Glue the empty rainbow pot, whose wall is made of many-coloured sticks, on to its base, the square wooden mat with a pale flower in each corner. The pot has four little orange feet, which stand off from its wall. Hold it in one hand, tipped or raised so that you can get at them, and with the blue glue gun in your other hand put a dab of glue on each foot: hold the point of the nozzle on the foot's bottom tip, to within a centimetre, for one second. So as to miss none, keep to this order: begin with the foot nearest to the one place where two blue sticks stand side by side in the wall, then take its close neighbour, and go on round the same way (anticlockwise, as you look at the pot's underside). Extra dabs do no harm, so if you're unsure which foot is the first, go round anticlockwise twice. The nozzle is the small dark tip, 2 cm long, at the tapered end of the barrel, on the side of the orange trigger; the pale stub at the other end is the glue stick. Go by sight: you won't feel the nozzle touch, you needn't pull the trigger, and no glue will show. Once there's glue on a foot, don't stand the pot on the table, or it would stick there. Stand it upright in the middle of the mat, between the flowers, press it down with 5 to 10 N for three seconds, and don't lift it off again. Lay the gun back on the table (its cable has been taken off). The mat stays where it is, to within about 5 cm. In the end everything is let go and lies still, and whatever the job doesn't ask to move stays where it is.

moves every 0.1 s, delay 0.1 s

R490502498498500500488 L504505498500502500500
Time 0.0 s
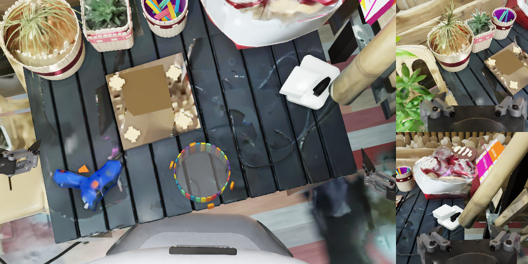C579 R583760297479558579596499526090e603666162 L417754301514582555596501473090e376661181

R480503496496500499488 L508510495499504500500
R467503496495499499480 L512516492498505500494e484487520
R462502496494498499487 L514518492499505501494e482486525
R467501497495498500492 L511517490499505501495
R467501498495499500486 L513518489498506500495
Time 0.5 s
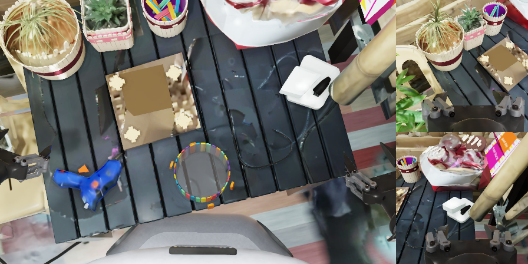C579 R572763294480566573596499527069e603668162 L422760299518583553594501466085e372658187

R465504496494500499488 L514520491498507501500e491499520
R460502496495499499491 L516520491498507501500e491500521
R461502497494498499486 L516521489498507501500
R461503497494498499488 L516522489499507501500
R462502499495499500492 L516522490499506500500
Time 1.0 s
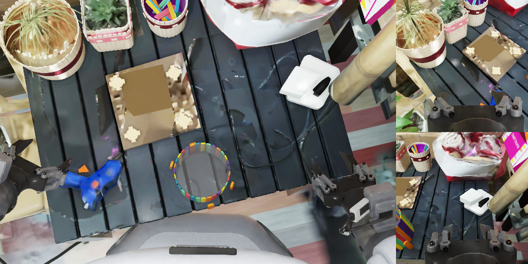C579 R557766291482574565596499528053e600674164 L429768295523584549590502456081e369658194

R461504498494499500489e495522515 L516522490498506500495e500510512
R461504499494499499490e496525519 L516522490498507500495e500510513
R461504499494498499493 L515521491499507501500
R460505499494499500500 L515521490499506501500
R461506501494499499500 L515521490498506500500
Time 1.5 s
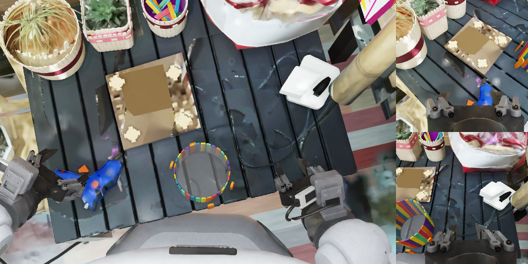C579 R537769288484582555596500529036e597687174 L439779290528585544583502444077e370665199

R463507500494497498500e530518567 L513520491498506500500
R467507501495497499500e516517558 L511518493499505501500
R472506502496497499500 L510515493499504501500e502508509
R478506501496498499500 L508513494499504500500e501506509
R481505501497499499500e497512529 L505511496499503500500
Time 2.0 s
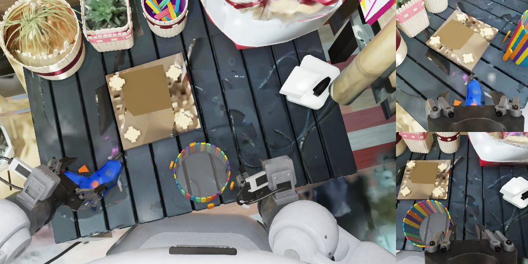C579 R522772288484587546595501531036e605696199 L445787287532586540578501437077e372671201

R490503502e503505524 L502507497
R491502501499499500500 L502506497499501500500
R493503500498500499500 L501507498500502501500
R491503501e499504519 L501507498
R492502501499499500500e505500524 L502506498499501500500e499501506
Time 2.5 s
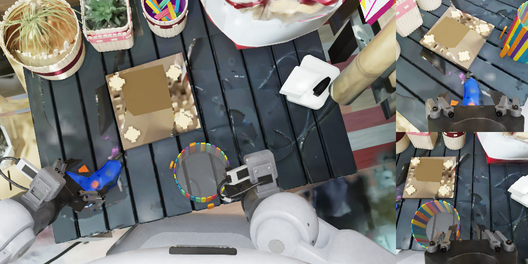C579 R516774288485589543595501531036e603699208 L447790286532586539575501434077e373673203

R496502502 L501505499e498500507
R495502500499500499500 L499505500500501500500
R494503500e502501519 L500505498
R493502500499500500500e506498525 L500505498500501501500
R499501502 L501503499
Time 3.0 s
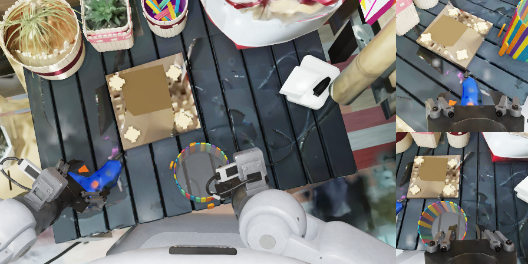C579 R513775288485590541595501531036e604700216 L448792286533586538574501433077e373674204

L500502499
Re503498506 L499502499
Re503498506 L499502499
hold
hold
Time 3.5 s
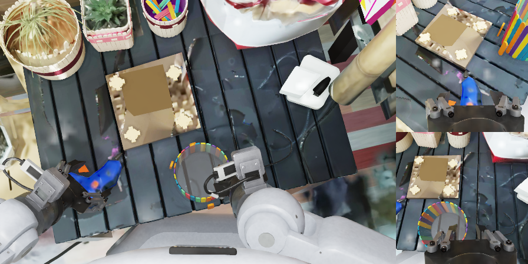C579 R513775288486590541595501531036e605699220 L448793285533587538574501433077e373674204

hold
R500508501 L502507501
R500515503 L505514503
R500520503e504497518 L505519502
R499518504e505496522 L503519502
R501516504 L502517502499499500500
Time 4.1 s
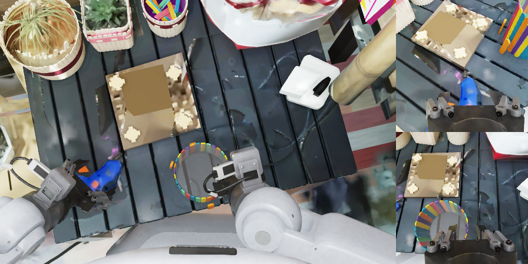C579 R512780289486590541595501531036e605699224 L449799286533587538574501433077e376679205

R500510501 L501510501
R500508501 L500508501
R498507502e502497516 L500509501
R498507502e503496518 L501509501
R500506502 L501507500
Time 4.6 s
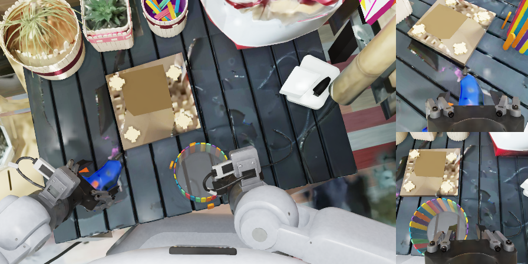C579 R512785290486590541595501531036e606698229 L450804287533587537575501433077e379683205

R500506501 L501505500
R499505501 L501505500
R498504502e501498510 L501505501
R498505501e501497512 L501506500
R500503501 L501504500
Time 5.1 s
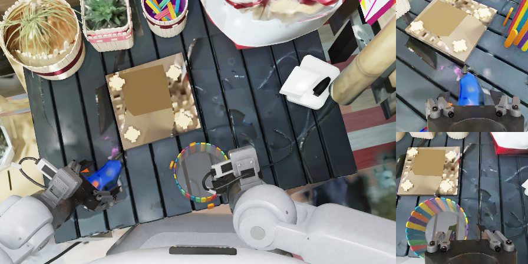C579 R512788291486590541595501531036e606698233 L450807287533587537575501433077e380685206

R500502500499500500463 L500501500500500500460
R499500500499500500463 L500500501500500500460
R499500501500500500475 L500499501500500499460
R499499501501500500494 L500499500500500499460
L500500500500500500460
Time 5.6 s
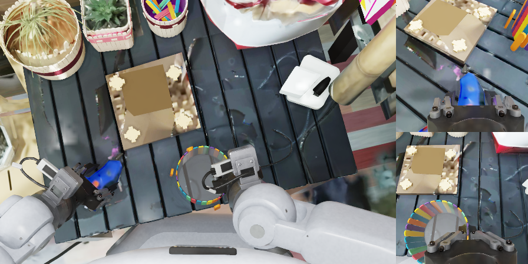C579 R512789291486590541595501531004e606697234 L450808287533587537575500433056e381685206

L500500500500500500460
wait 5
R499491500499500502497 L499492501
R499481500499500503497 L498485501
R500474503500501509497 L498475503
R499473504500503514497 L499469505501501499490
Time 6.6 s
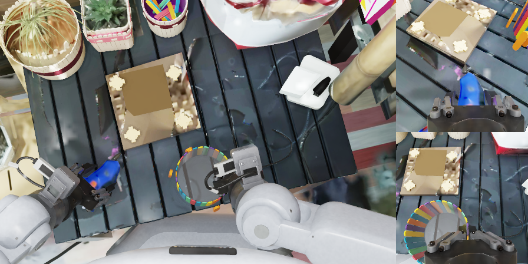C579 R512785290482590539595505531004e609695234 L449804287533587537575500433056e379682206

R503476505500504515497 L502464508502504498490
R501478504499503516497 L504463510503507497490
R503486504500502511497 L504473509502505497490
R504487505500502511497 L505473510502506496490
R500485503499502514497 L508468512503508495490
